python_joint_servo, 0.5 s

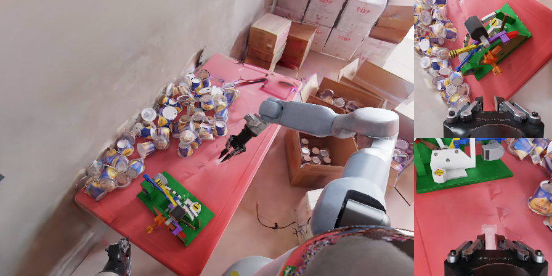R joints -73 11 23 79 42 9 -60, 405 -420 33, 34 66 -67, 90 -44 2, 17. L joints -86 -39 111 -133 -28 18 24, 411 53 238, 46 -45 -77, -54 54 -64, 21. Camera 149 61 906, 34 -50 -80, -82 -57 0
right.servo_j([-1.277, 0.189, 0.405, 1.382, 0.735, 0.161, -1.056])
right.gripper.move(0.017)
left.servo_j([-1.496, -0.688, 1.941, -2.328, -0.486, 0.308, 0.415])
left.gripper.move(0.021)

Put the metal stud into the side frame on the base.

right.servo_j([-1.769, 0.242, 1.010, 1.603, 0.457, 0.066, -0.988])
right.gripper.move(0.000)
